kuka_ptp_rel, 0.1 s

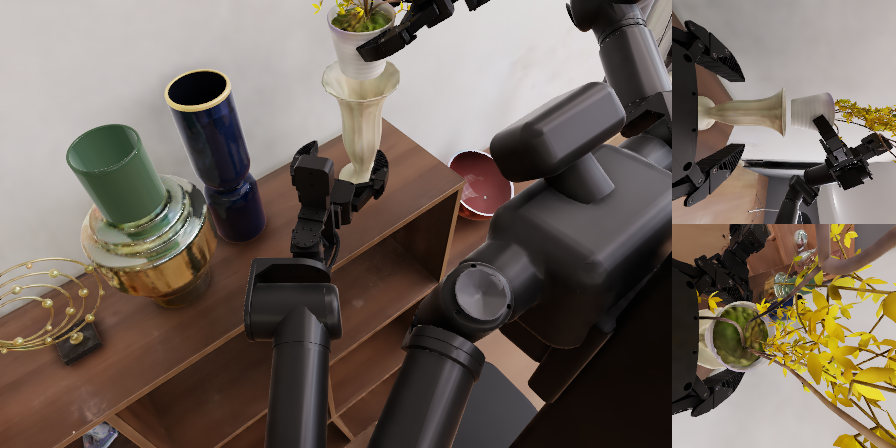R joints -116 -33 58 -99 -153 60 -56, 412 68 720, 54 65 -52, 77 -64 1, 101. L joints 69 63 75 -155 87 7 -13, 348 141 574, 61 -79 0, -79 -61 0, 105. Camera -165 514 1142, 53 -34 -78, -60 -80 -5

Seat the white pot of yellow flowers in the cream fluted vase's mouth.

R: PTP_REL {A1 0.02, A2 0.13, A3 0.02, A4 0.15, A5 0.14, A6 0.02, A7 0.04}
R: GRIP(61.1)
